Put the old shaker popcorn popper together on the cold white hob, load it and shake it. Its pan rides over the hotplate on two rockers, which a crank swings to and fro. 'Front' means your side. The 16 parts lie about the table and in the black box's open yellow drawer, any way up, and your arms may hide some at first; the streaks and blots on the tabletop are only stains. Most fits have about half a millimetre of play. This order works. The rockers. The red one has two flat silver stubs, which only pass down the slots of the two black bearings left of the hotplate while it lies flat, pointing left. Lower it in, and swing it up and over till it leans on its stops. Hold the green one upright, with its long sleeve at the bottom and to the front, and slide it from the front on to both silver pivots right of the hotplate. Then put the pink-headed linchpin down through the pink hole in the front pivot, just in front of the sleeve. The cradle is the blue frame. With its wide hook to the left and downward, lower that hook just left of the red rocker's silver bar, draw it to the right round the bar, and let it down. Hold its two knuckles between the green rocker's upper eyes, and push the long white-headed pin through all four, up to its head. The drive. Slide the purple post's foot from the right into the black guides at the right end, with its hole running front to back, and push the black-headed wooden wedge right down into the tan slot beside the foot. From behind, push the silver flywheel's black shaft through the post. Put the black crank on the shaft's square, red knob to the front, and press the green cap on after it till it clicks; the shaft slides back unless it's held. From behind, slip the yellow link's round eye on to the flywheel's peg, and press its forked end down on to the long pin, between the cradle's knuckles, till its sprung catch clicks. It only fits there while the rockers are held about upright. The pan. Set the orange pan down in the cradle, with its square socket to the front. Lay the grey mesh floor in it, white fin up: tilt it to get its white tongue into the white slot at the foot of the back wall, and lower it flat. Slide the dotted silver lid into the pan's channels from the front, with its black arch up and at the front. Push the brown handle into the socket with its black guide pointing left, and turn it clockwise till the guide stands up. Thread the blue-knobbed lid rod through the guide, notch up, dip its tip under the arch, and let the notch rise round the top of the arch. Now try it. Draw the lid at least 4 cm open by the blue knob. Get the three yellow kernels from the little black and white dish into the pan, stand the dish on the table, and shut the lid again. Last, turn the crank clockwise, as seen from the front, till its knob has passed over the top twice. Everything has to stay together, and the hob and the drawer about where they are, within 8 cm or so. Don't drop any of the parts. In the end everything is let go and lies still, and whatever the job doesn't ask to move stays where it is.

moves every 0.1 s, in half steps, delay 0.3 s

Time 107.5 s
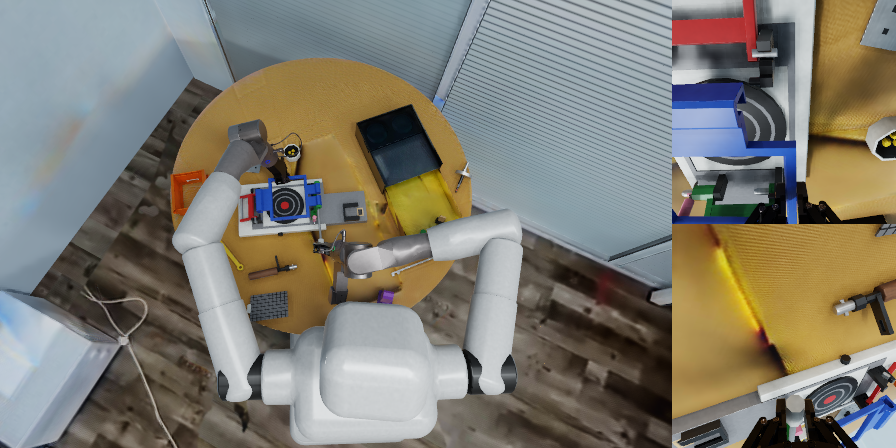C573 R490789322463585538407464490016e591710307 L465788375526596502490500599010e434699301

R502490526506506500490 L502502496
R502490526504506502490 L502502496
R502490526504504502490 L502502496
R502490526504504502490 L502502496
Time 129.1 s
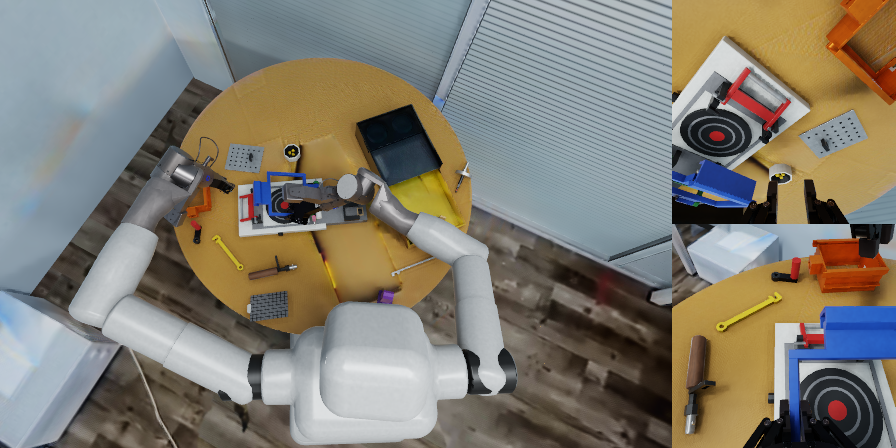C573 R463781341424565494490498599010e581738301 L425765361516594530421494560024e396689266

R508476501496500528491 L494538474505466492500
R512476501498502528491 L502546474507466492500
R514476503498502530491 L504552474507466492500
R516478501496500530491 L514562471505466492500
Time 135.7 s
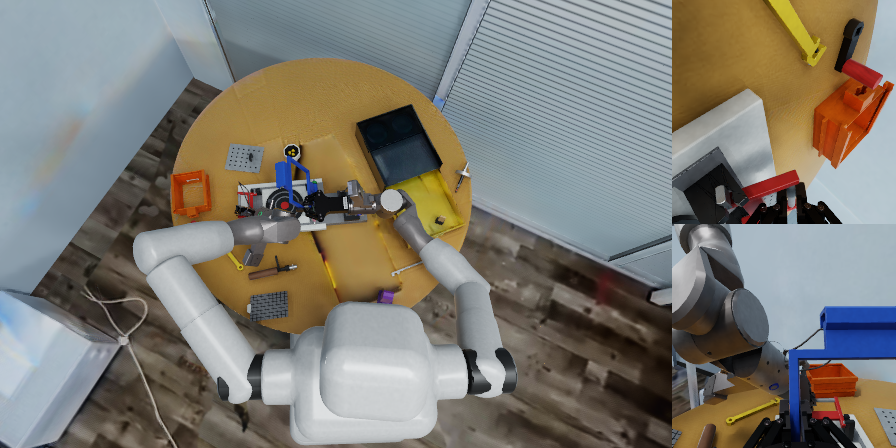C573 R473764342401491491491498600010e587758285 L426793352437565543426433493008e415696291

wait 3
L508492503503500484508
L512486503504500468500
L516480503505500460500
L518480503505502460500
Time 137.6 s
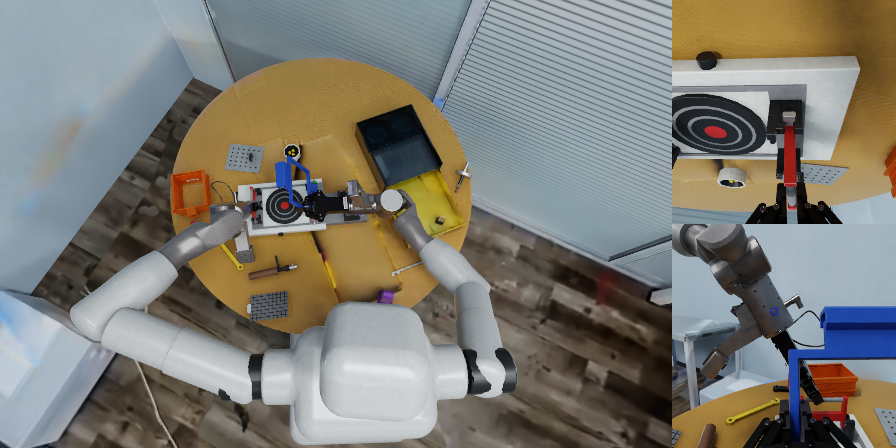C573 R473764342401491491491498600010e587758285 L438786354500587550401506491008e391698261

L512504501500498494500
L516504501
L518506501500502496500
L512504499
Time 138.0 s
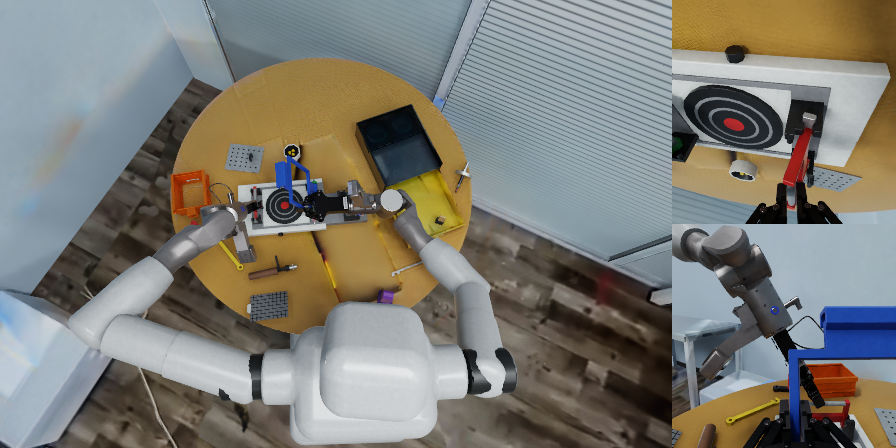C573 R473764342401491491491498600010e587758285 L441786354512585551402520490008e390701257

L504502498
hold
hold
L500502500500500500514
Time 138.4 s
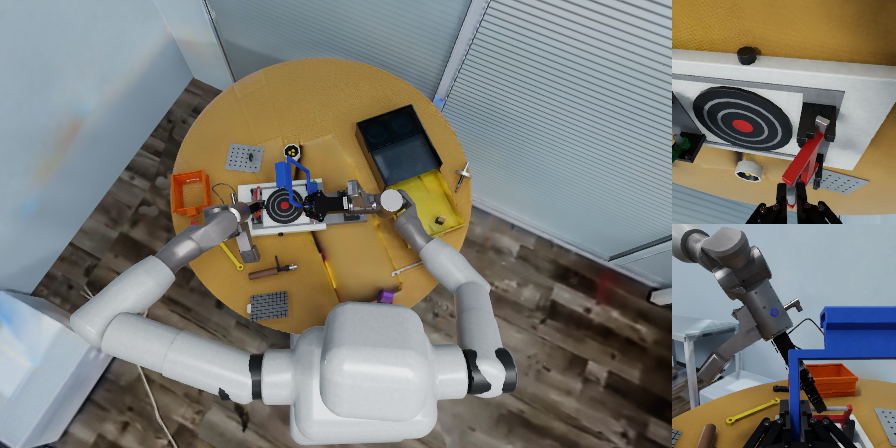C573 R473764342401491491491498600010e587758285 L443787355514584552403522491008e390701258

L500502500500500500513
L500500500500500500509
hold
hold
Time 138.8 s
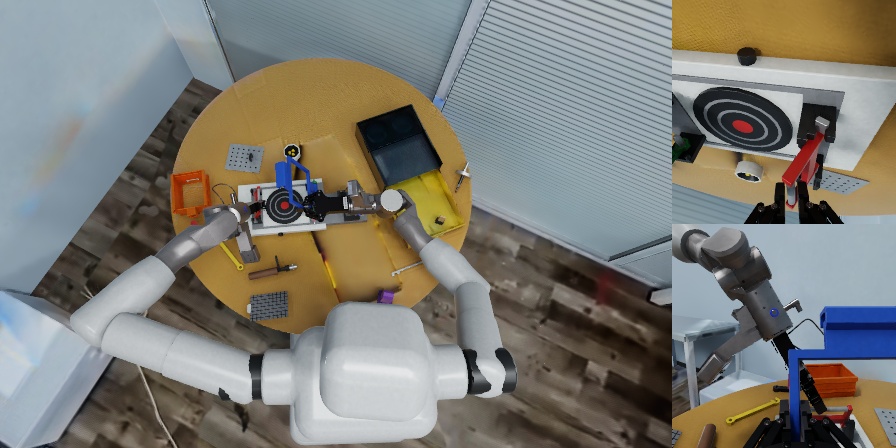C573 R473764342401491491491498600010e587758285 L443787355514585552403522491015e390701258

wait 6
L500488500
L500474498
L497460490
L495456480
R492508499501500488491 L489462461
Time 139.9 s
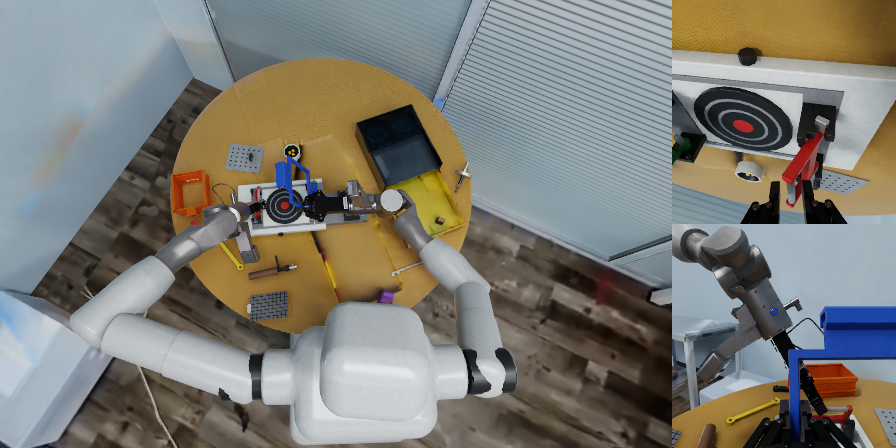C573 R473764342401491491491498600010e587758285 L443786354514585551403522491020e390701257

R484514499502500478491 L484468445
R484516499504500472491 L481478434
R484518499504500472492 L481484434
R492510499503500482491 L489492459
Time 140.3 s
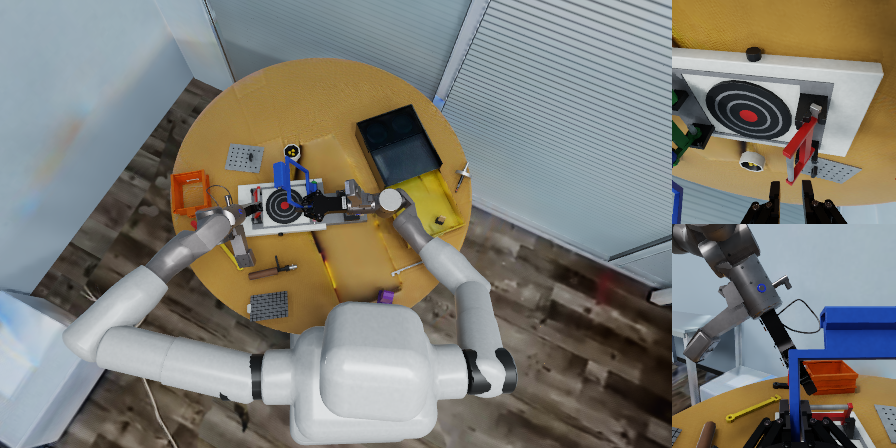C573 R472765342400496491491498600010e588757285 L441778348514585551403521491020e387701249

R494512500501500482491 L487498459
R490518499502502476491 L482502443
R492512499503500484491 L487504457
R494512498503500484491 L489502457
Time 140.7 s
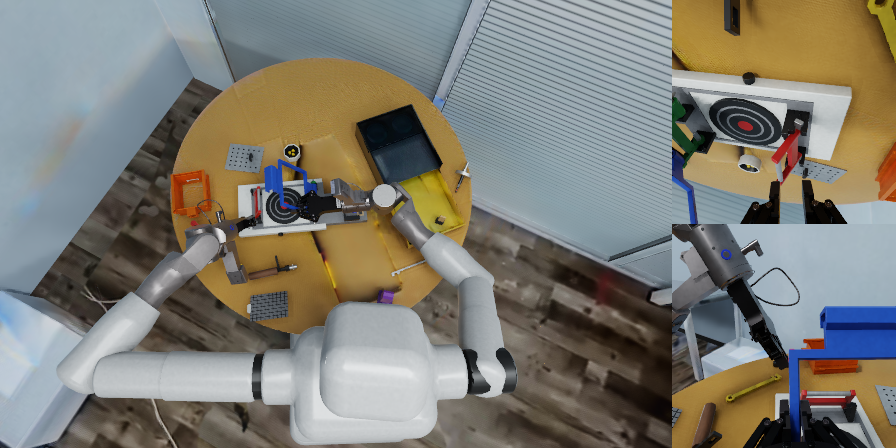C573 R468767342401512491491498600010e589754288 L438776337514585551403522491020e385706235

R490520499502500476491 L482502443
R492512499501500482491 L487502457
R492512499503500482491 L497500486e503494482
R490522499504500476491 Le498488502
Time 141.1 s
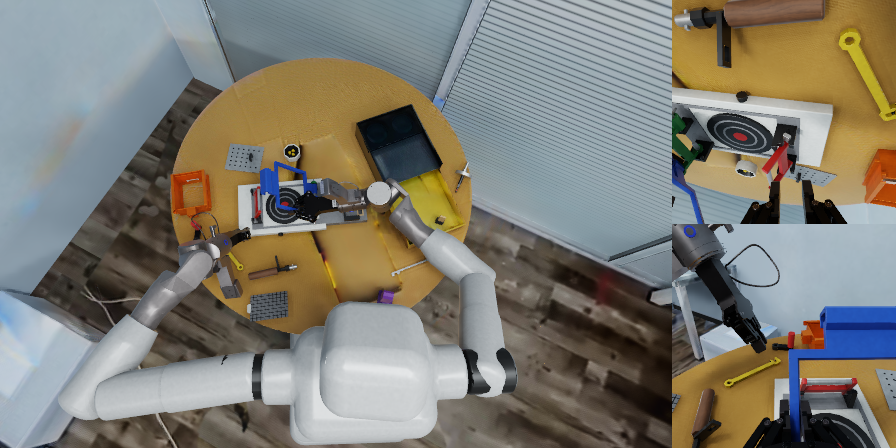C573 R467770342403525492491498600010e589751291 L435777327514585551403521491020e386710224

R488522497504498472491 L502504498
R488522499504500472491
R490522499504500472491
R490524499504500470491
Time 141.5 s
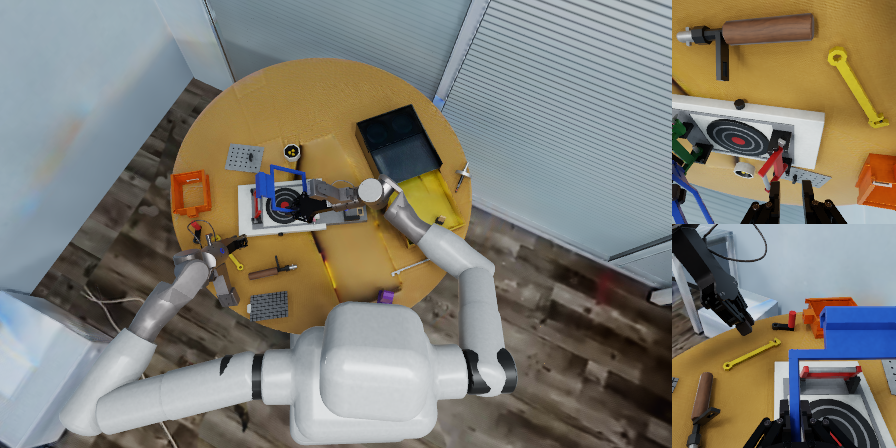C573 R465773341408539493491498600010e587747294 L434777324514584552403522491020e387711218

R492524499502500470491
R494524500502500472491
R496522500504500474491
R498520500504500478491
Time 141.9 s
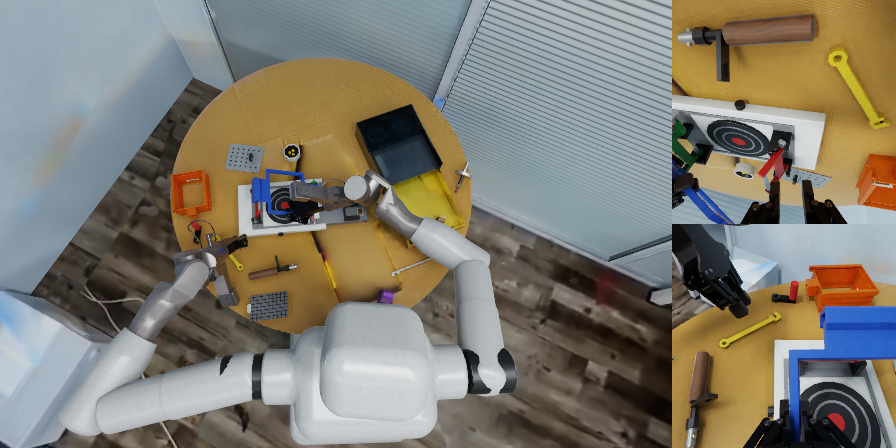C573 R463778341418557494490497600010e583742298 L434777324514584552403522491020e387711218

R498516500501500482491
R500516500501500482491
R500518500501500482491
R500518500501500482491
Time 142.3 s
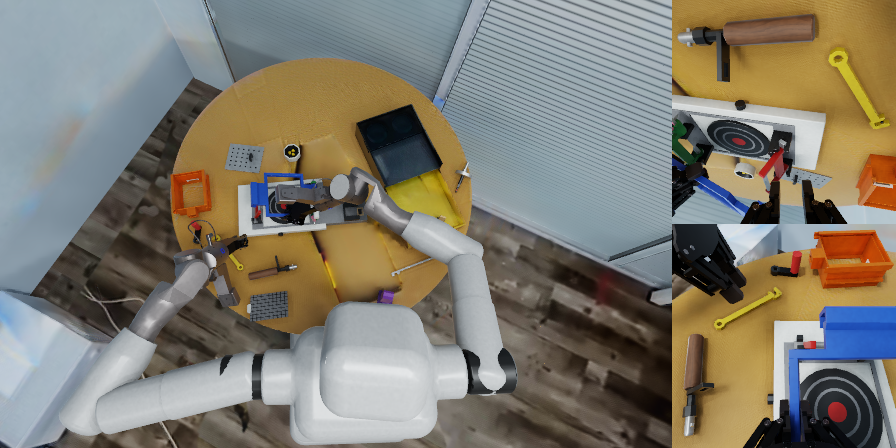C573 R462782341429570495490497599010e577737301 L434777324514584552403522491020e387711218

R500512502501500486491
R502506502500500494491
R504504502
R504504502
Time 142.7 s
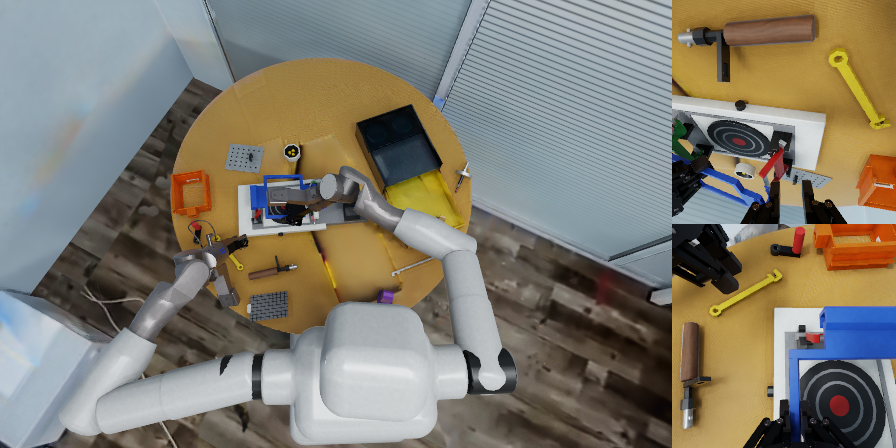C573 R461785341437578496490497599010e573734303 L434777324514584552403522491020e387711218

R504504502
R504504502
R504504502
R504504502
R504502502
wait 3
R500506502501502492491
R498512504501502486491
R496512502501500486491
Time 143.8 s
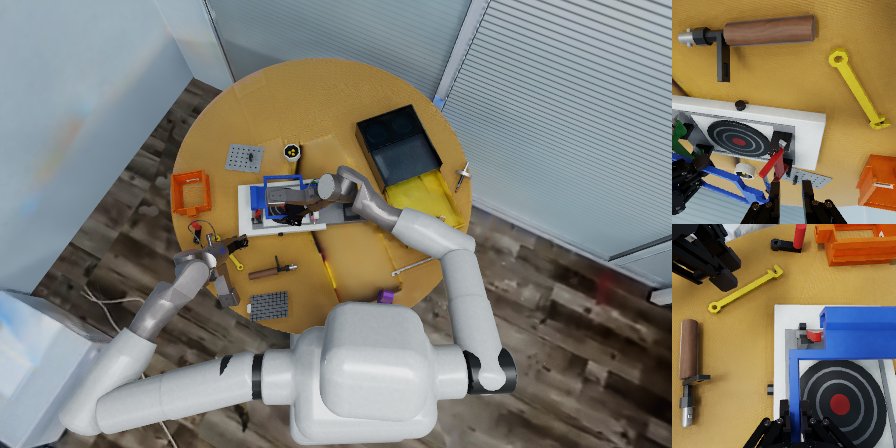C573 R461785341438579496489497599010e572733303 L434777324514584552403522491020e387711218

R500510502503500486491
R508508503503500492491
R510502503
R514502503500500502491
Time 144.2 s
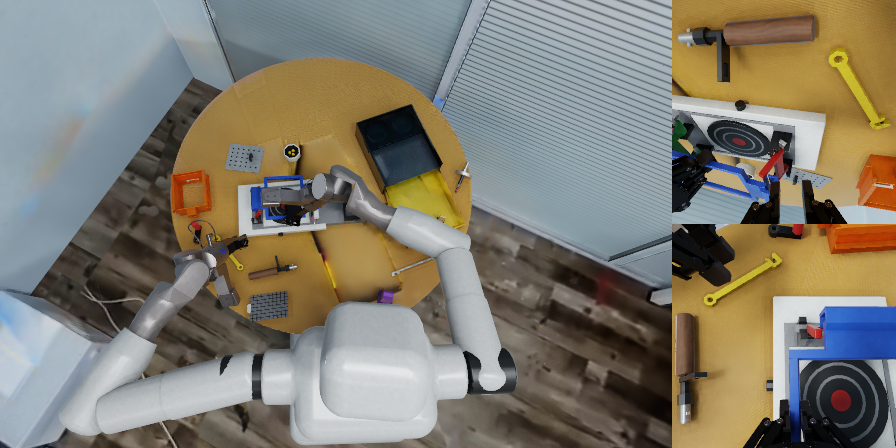C573 R461787341445584497490498599010e569731304 L434777324514584552403522491020e387711218

R516502503
R510506501500500496491
R504510500501500490491
R502508502501500492491
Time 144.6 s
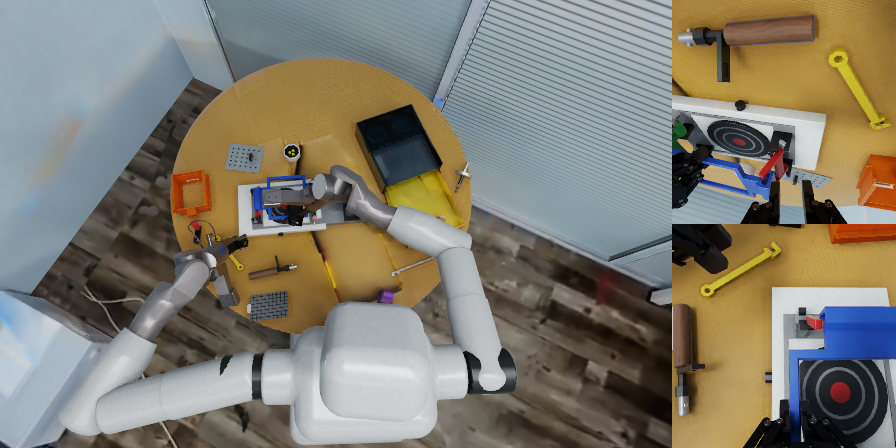C573 R464788342447585497490497599010e569730304 L434777324514584552403522491020e387711218

R500504502
hold
hold
hold
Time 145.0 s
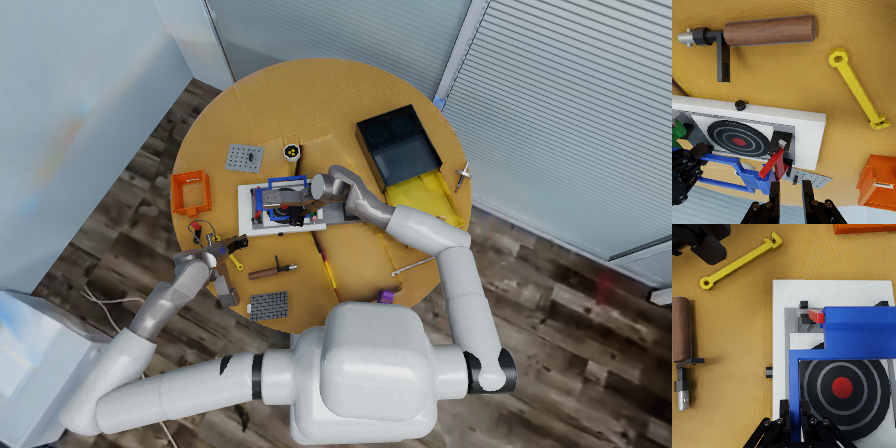C573 R464789342450586497490498599010e568730305 L434777324514584552403522491020e387711218

hold
hold
hold
hold
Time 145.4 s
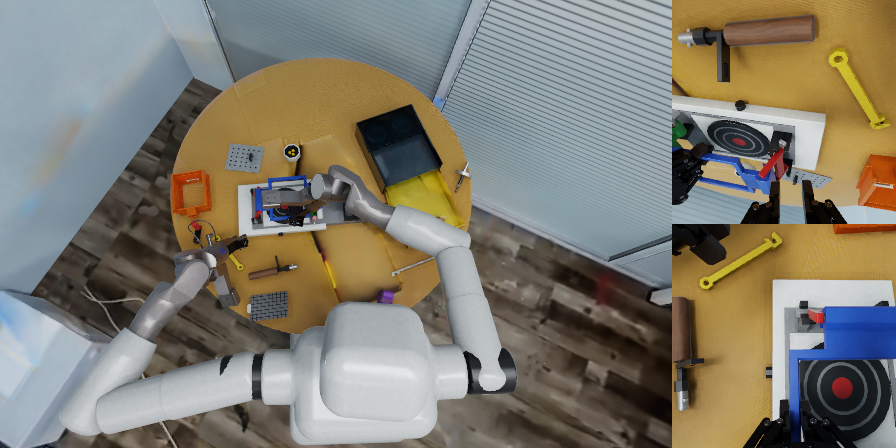C573 R464789342450586497490498599010e568730305 L434777324514584552403522491020e387711218

R502500502500500500514
R502500502500500500509
R500500500500500500507
hold
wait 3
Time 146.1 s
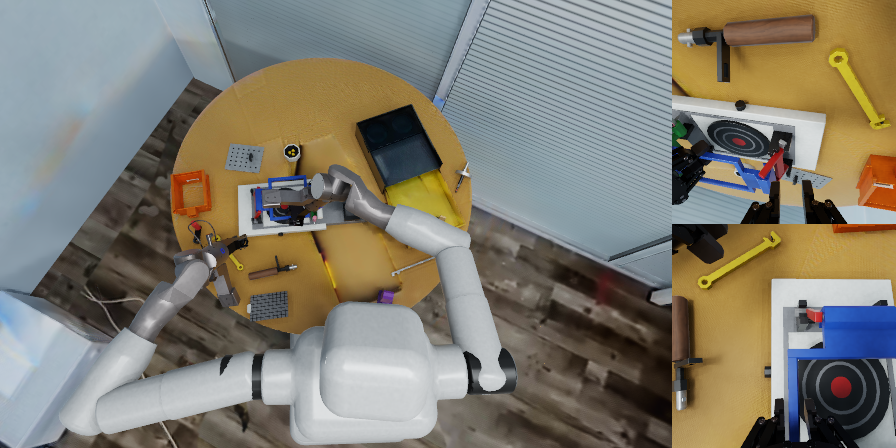C573 R464790342450586497490498599019e568729305 L434777324514584552403522491020e387711218

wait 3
R506484498
R510468499
R520456499500498500500
R526454496502496500500
R539460485502488500500
R550468473500480500500
R560482468500474500507
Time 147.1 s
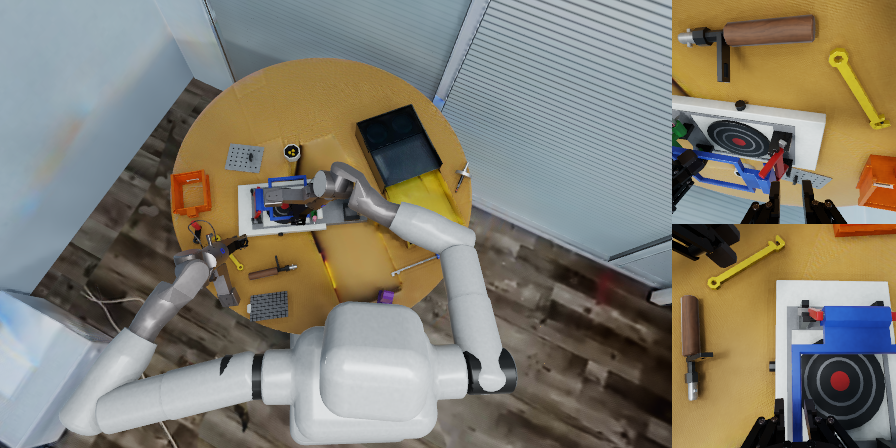C573 R467784341450587496488498599019e571727306 L434777324514584552403522491020e387711218

R563492464500472500507
R548498473500480498506
R548502471500480498506
R555502462500472500505
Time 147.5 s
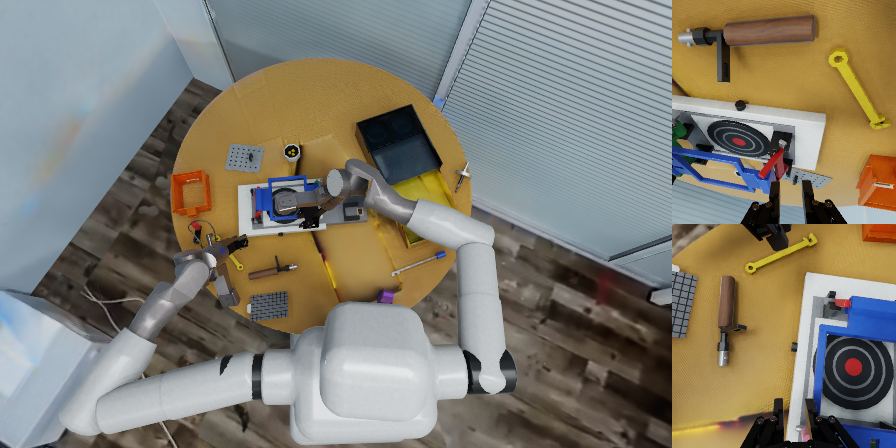C573 R477779335451586488473498596022e581723306 L434777324514584552403522491020e387711218

R550504471500478500500e540474497
R550504471500480498506e538470497
R559504466502474498505
R550504469500478498500
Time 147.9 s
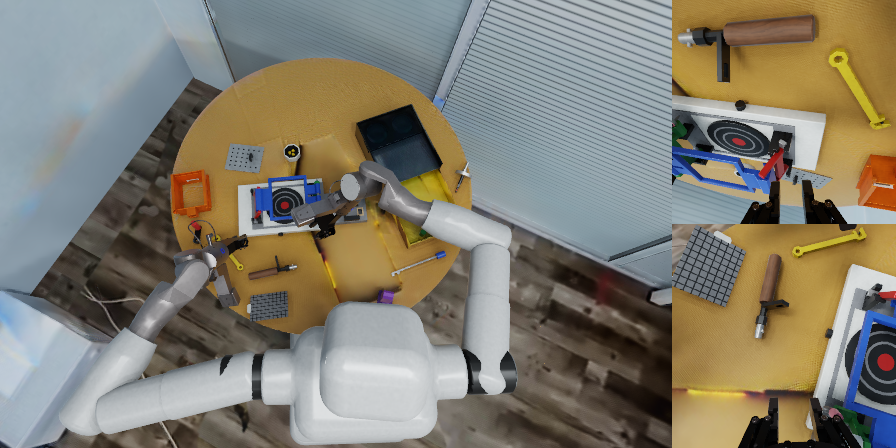C573 R487779327454586480457498590029e590721305 L434777324514584552403522491020e387711218

R548508469500478498505
R555508462500474500505e535470492
R548508469500478500500e530464494
R552508474502478498506
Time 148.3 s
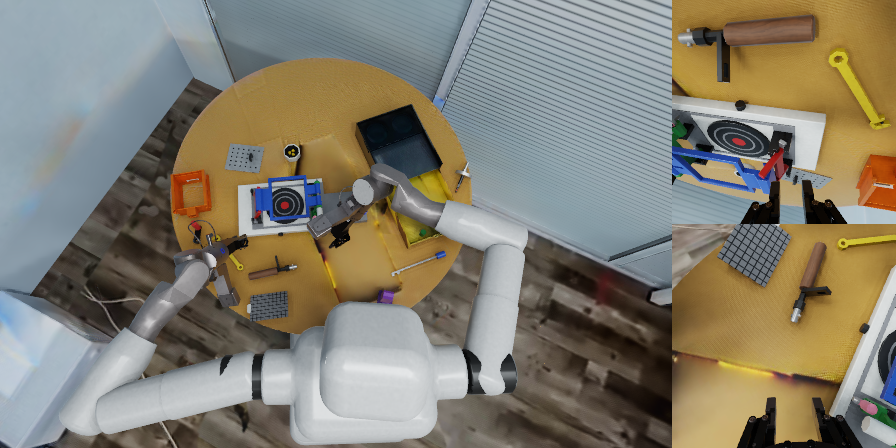C573 R497780321459587473442499582034e597717304 L434777324514584552403522491020e387711218

R557510466500474498505
R550510469500480498500
R548510469500480500505e523468492
R555512462500474500505e523462492
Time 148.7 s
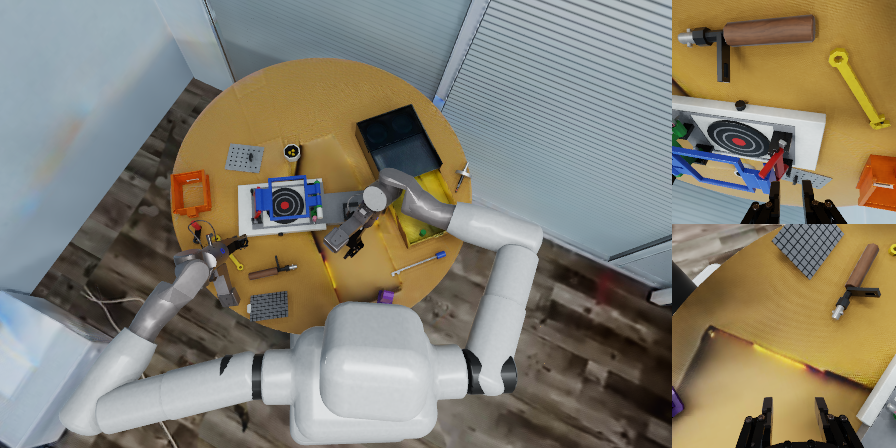C573 R505781314463587467430498572040e602713303 L434777324514584552403522491020e387711218

R552512472500478498500
R550512469500478498500
R555514464500474500500e519474489
R548514467500478500500e513466493
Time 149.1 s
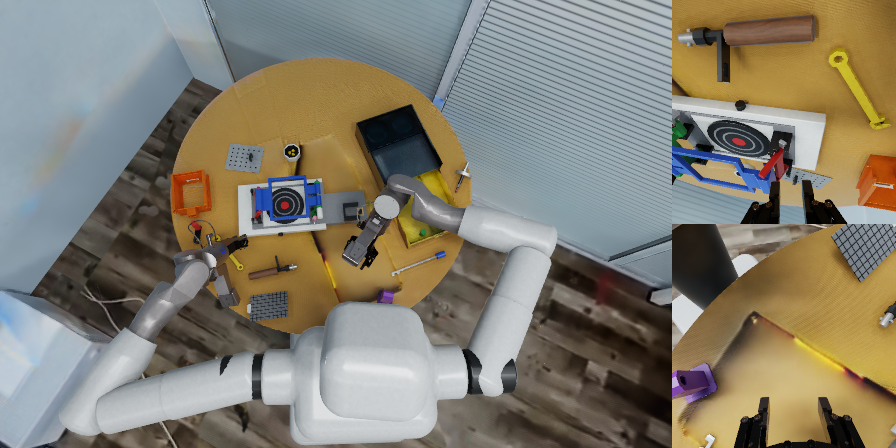C573 R515784307470587461419499559046e607709301 L434777324514584552403522491020e387711218

R550514469500478498500
R550516467500476498500
R546516467500478498500
R525510482500488500500e500468498
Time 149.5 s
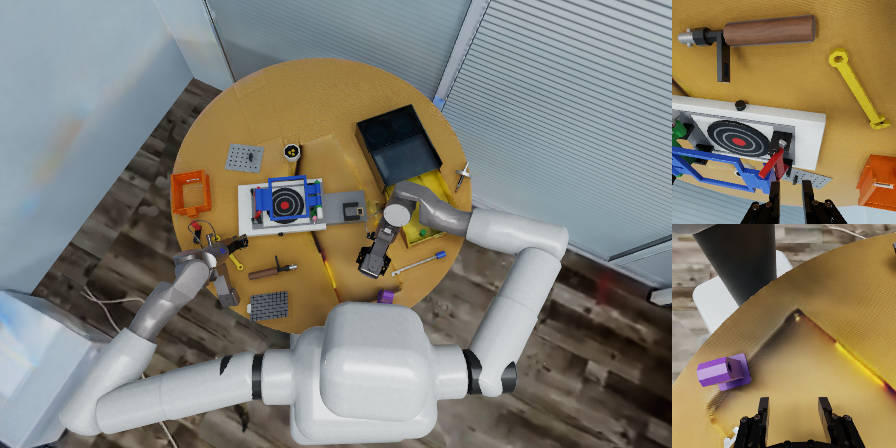C573 R526787299478587456409499542047e611704299 L434777324514584552403522491020e387711218

R521508485498492500500e494460502
R527508488500488498500
R523508486500488500500
R517508487500492500500
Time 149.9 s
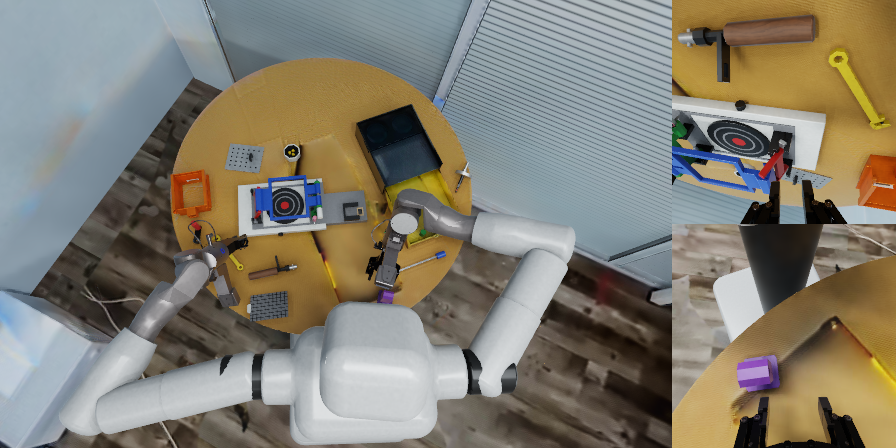C573 R533790294484587453405499531047e613702297 L434777324514584552403522491020e387711218

R515506489500494500500e490468501
R515506489500494500500e486462503
R516504495502494498500
R513504493500494498500
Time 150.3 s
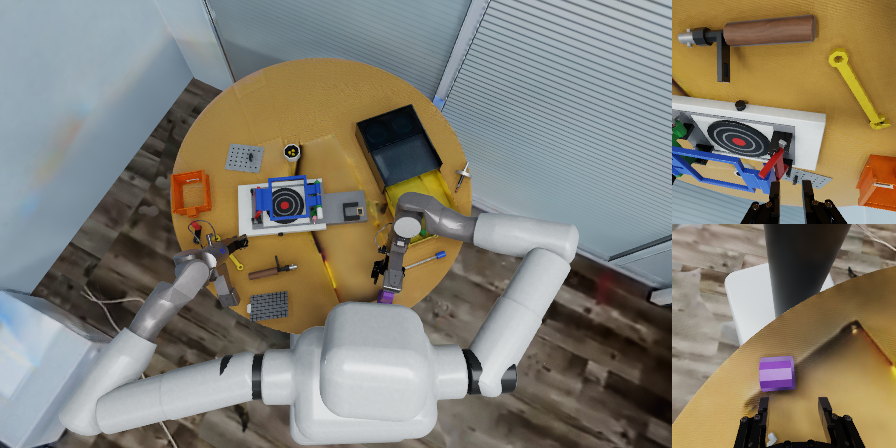C573 R537792292488587452403500524047e613700297 L434777324514584552403522491020e387711218

R511504491500494500500
R508502495
R502500496e494486502
Re492486503
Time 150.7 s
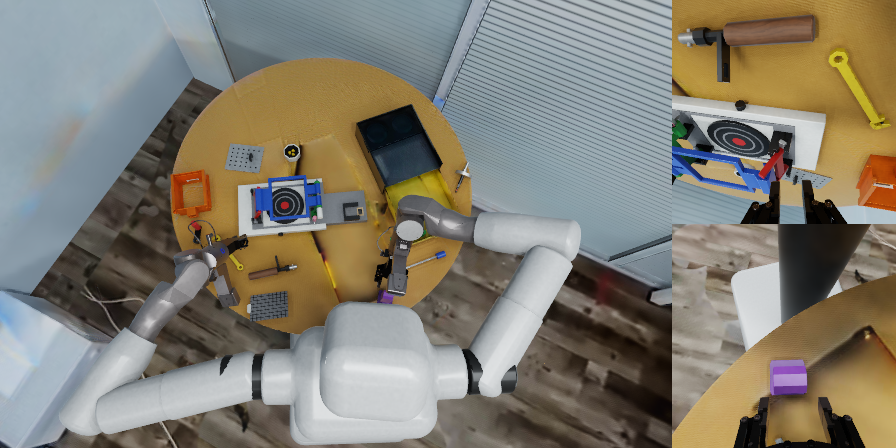C573 R540793290490587452402500520047e611695297 L434777324514584552403522491020e387711218

hold
hold
hold
hold
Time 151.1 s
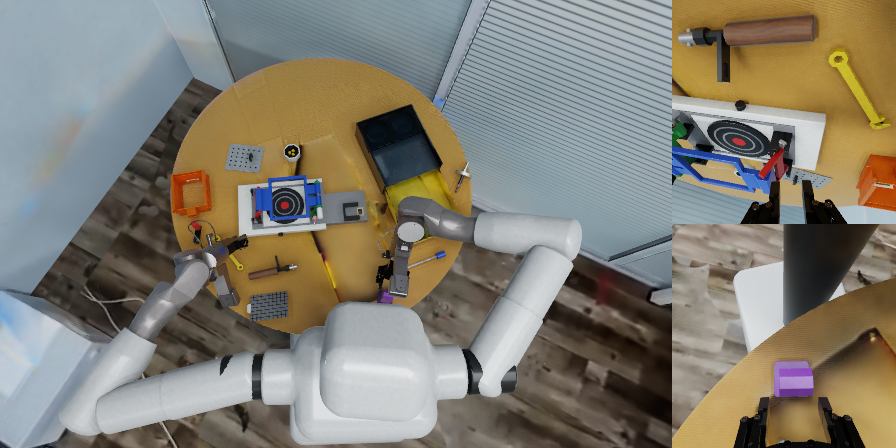C573 R541793289491587452402500519047e611693297 L434777324514584552403522491020e387711218

R499514492
R497524486
R497528482
R499516488
R501514490498500500493
R499514492498500500493
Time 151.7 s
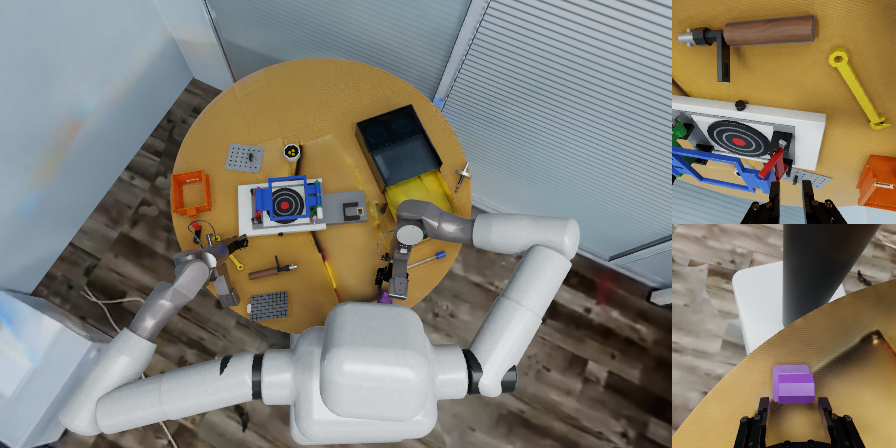C573 R541795288490587452402500519047e611694298 L434777324514584552403522491020e387711218

R499516492498500500495
R498514494
R500514494500502500495
R500516494500502500495e506520498
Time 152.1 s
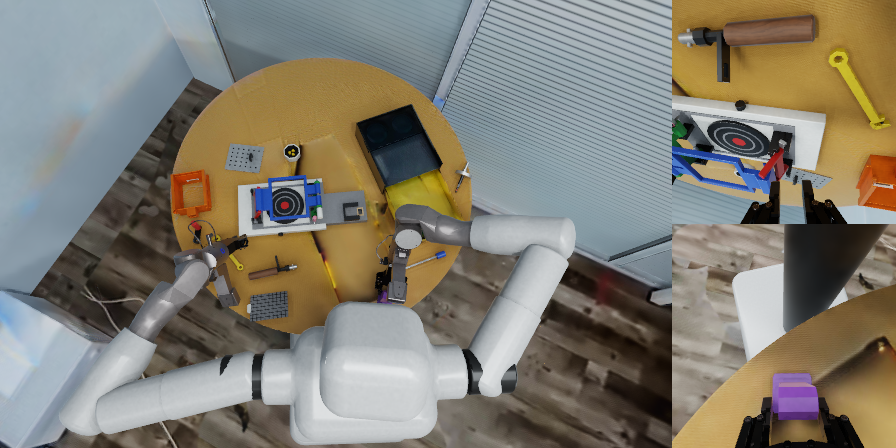C573 R540799286490587451402500519041e610696298 L434777324514584552403522491020e387711218

R500512494e506520498
R500504496500500500464
R500502500500500500464
R500500502500500498472
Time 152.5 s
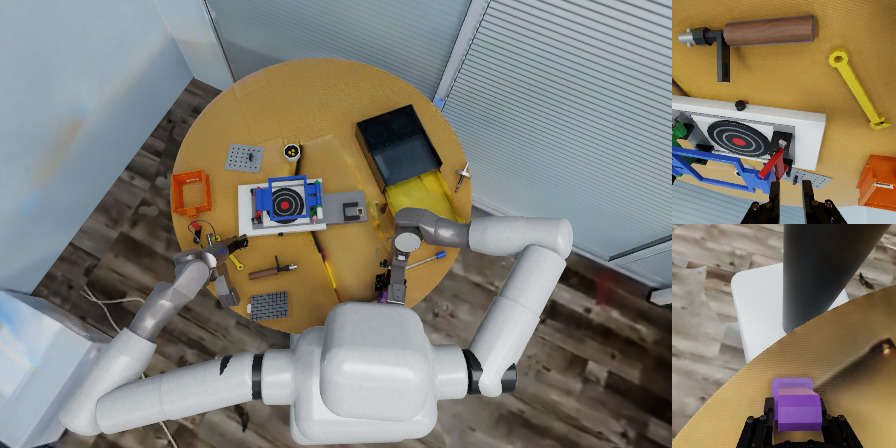C573 R540801284490587451402499519036e610698299 L434777324514584552403522491020e387711218

R502500502500500498472
R500500502502500500472
hold
hold
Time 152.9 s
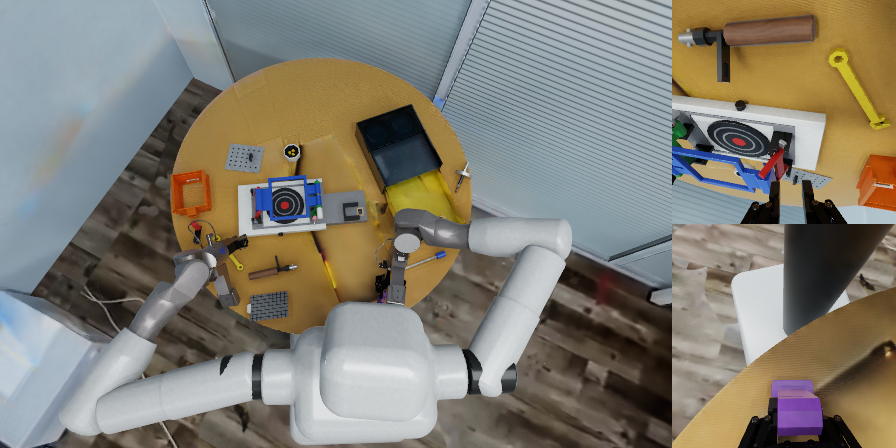C573 R540802284490586451402500519029e610699299 L434777324514584552403522491020e387711218

hold
hold
R499482508500504500490
R499462512500506500490
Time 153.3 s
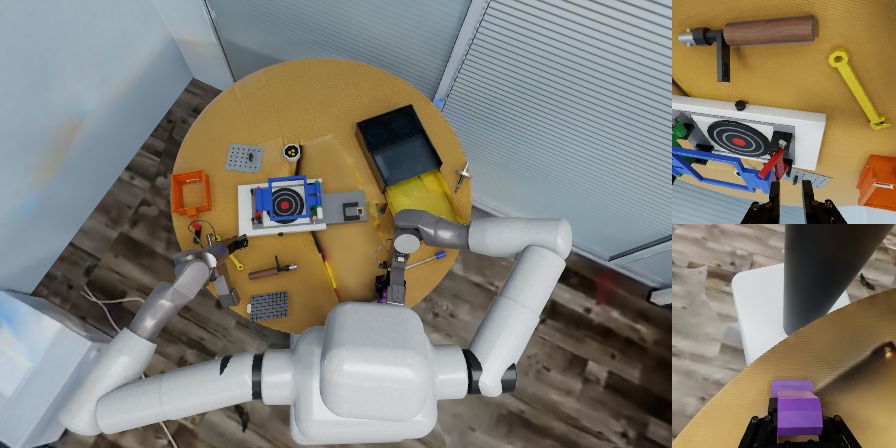C573 R540802284490587451402500518029e610699299 L434777324514584552403522491020e387711218

R496452526500514500490
R493450538500520500490
R492456556502526500490
R489462567502532500490
R495478548502522500490
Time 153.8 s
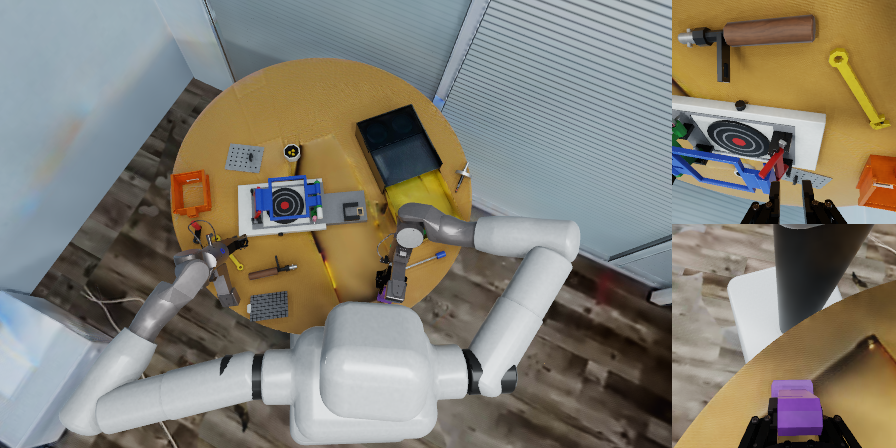C573 R539794287487586451403500526029e613696297 L434777324514584552403522491020e387711218

R494482550502522500490
R490480559500530500490e498486498
R493486548500522500490e496486500
R495490548502522498490
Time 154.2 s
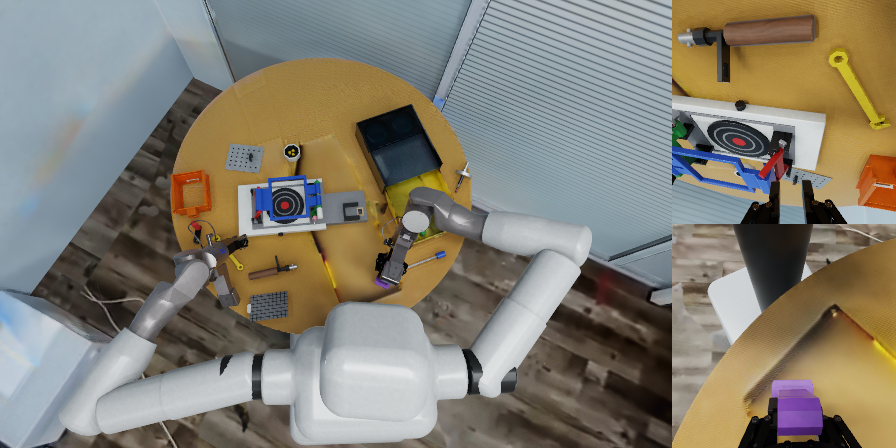C573 R537788297478587455409499542029e615693295 L434777324514584552403522491020e387711218

R490488557500530498490
R487488573500536500490
R487492575500536502490
R487498573502536500490
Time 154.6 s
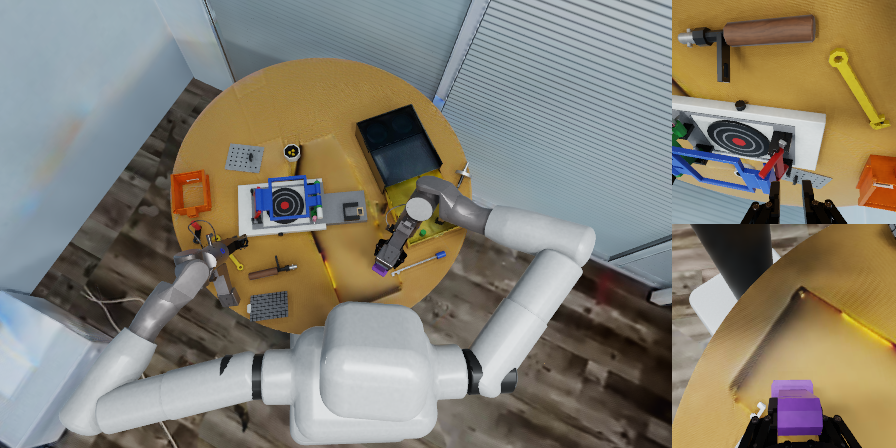C573 R536785307471587459419500559029e615691294 L434777324514584552403522491020e387711218

R487502571502536500490
R485506569500534500490
R487510569498534500490
R487514569500536500490
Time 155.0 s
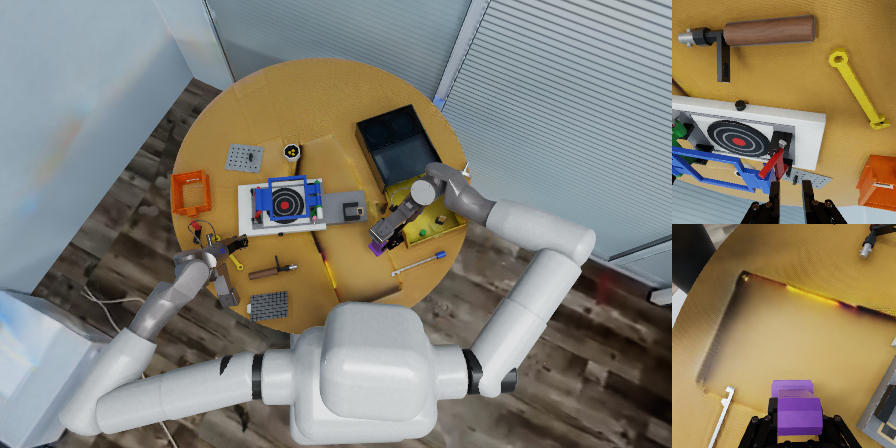C573 R533784322461587469437499578029e614692295 L434777324514584552403522491020e387711218

R487518571500536500490
R487522565500532500490
R488524555500528500490e489532511
R491520541500522502490e493530508
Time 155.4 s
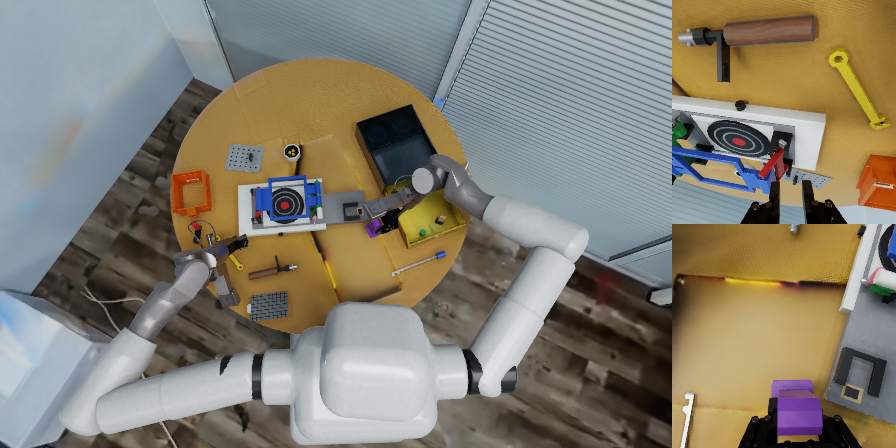C573 R530786336454587480459499591029e612695297 L434777324514584552403522491020e387711218

R492518531500518502490
R494518528498514500490
R492514522498510500490
R495512518500508500490
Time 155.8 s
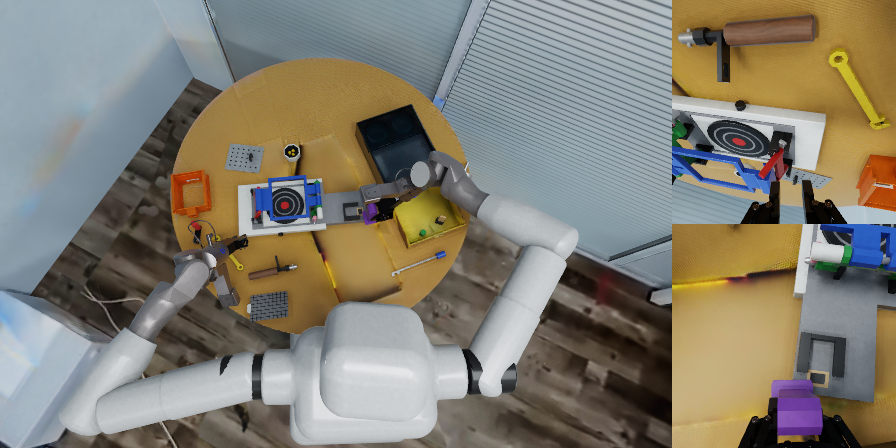C573 R529790347451587490477499597029e610699299 L434777324514584552403522491020e387711218

R495510514500508500490
R495508512500506500490
R495508512500506502490
R495508514500506502490
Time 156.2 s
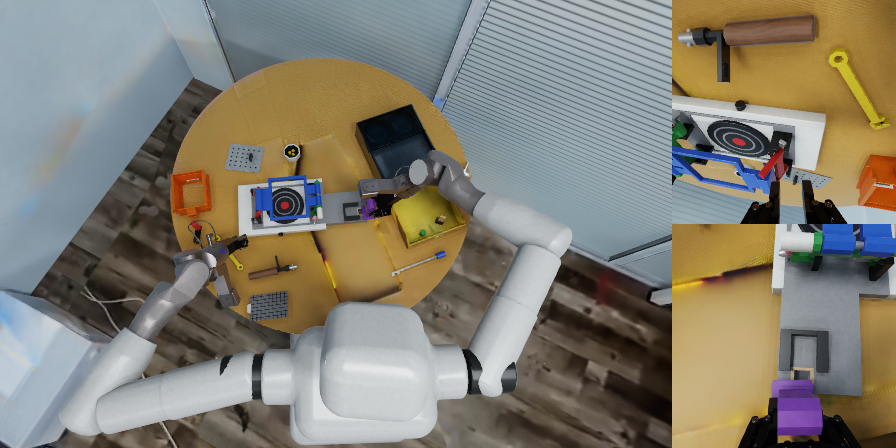C573 R528793351451587493484499599029e608701300 L434777324514584552403522491020e387711218

R497508512500506500490
R496504506
hold
hold
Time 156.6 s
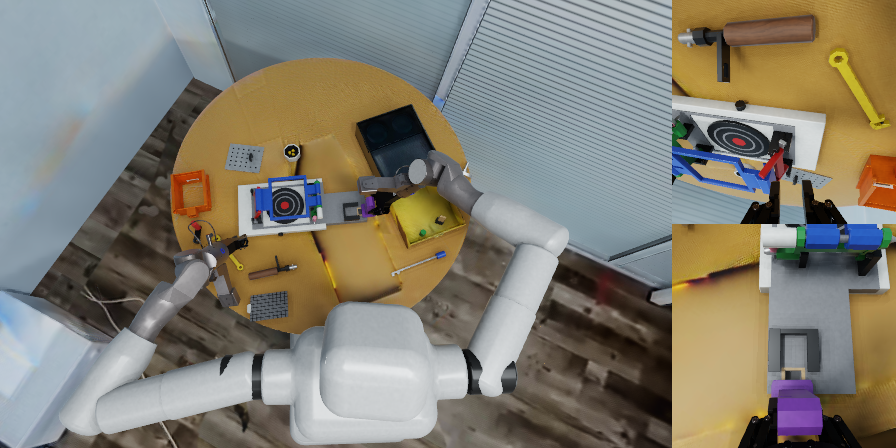C573 R528794354450586495489499599029e608702300 L434777324514584552403522491020e387711218

hold
R496506500
R496514500498498500490
R496512498
R494506498
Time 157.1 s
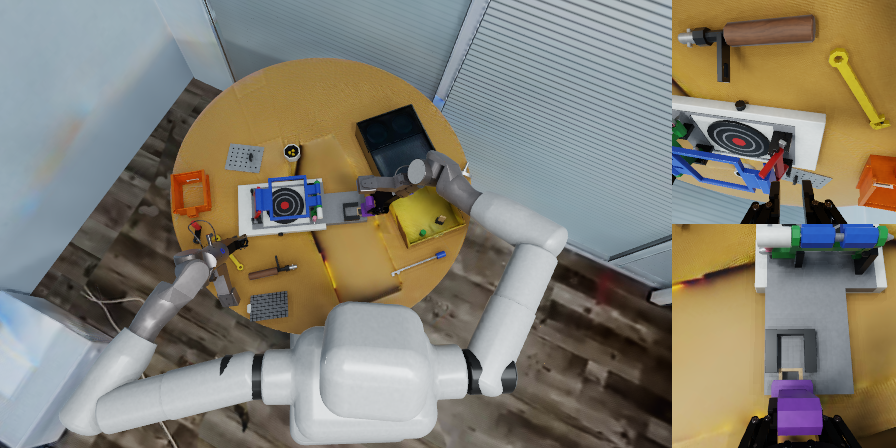C573 R527795354450587496490499599029e607703301 L434777324514584552403522491020e387711218

R494502498
R492500497
R490500497
R486500497
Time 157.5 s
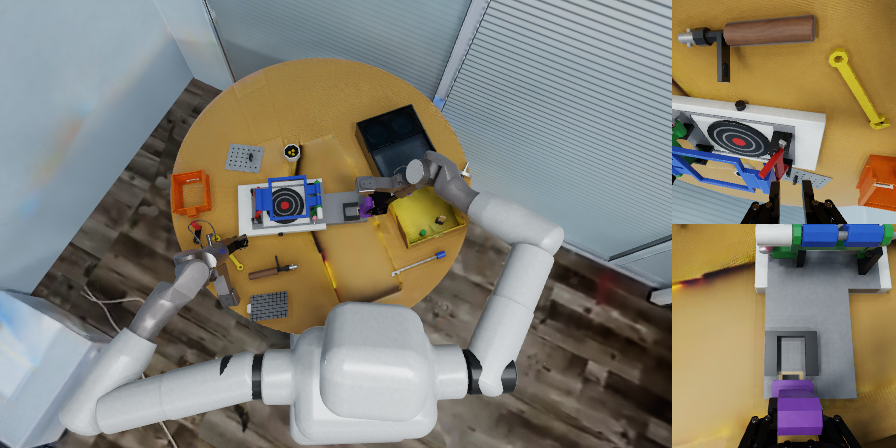C573 R526796354450587495489500599029e606704301 L434777324514584552403522491020e387711218

R482502497
R488502497
R496500498
hold
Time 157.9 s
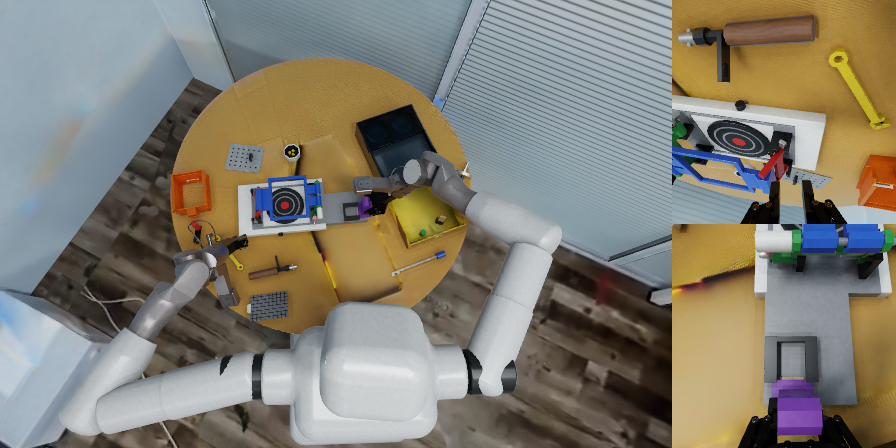C573 R525796354450587495489500599029e605704302 L434777324514584552403522491020e387711218

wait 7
R488500499
R480500497
R472500496
R474500496
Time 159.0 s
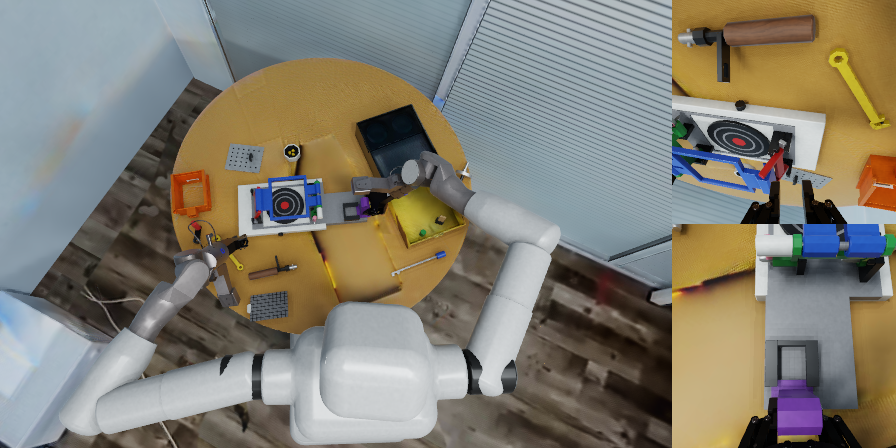C573 R524796354450587495489500599030e604704302 L434777324514584552403522491020e387711218

R480500499
R482500499
R488500499
R490500499
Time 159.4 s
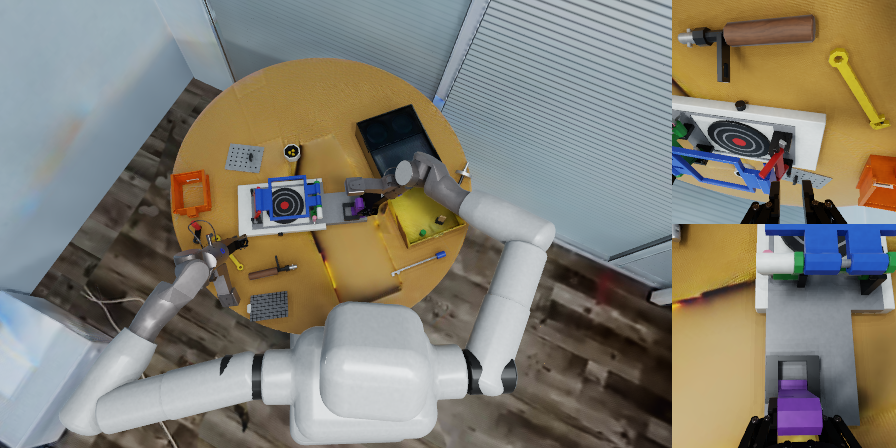C573 R519796353450587495489500599030e602704303 L434777324514584552403522491020e387711218

R488500499
R490500499
R492500499
R492500499
